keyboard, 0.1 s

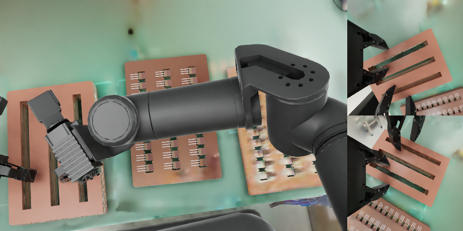R -214 829 109, -19 98 3, 81 14 57, 68. L -363 827 92, 12 99 0, 95 -11 -30, 68. Camera 873, -3 97 25, 100 3 0

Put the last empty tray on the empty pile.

R> d5 f1 w3 x3 L> a9 s1 x3
